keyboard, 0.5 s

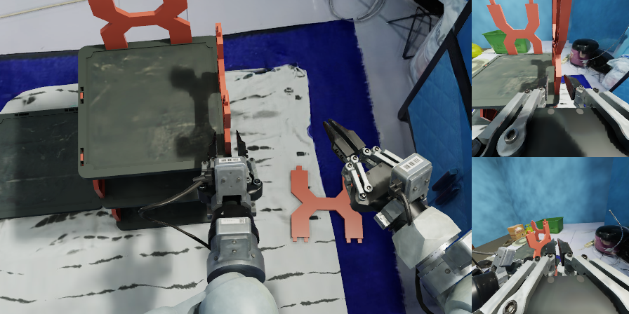R 125 702 322, -56 4 82, 82 13 56, 8. L -14 829 362, -6 31 95, 100 0 7, 31. Camera 1188, 0 93 37, 100 0 0

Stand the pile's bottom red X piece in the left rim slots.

R> d14 f61 s2 k3 e5 l4 z48 L> a12 r13 s37 k2 e9 l3
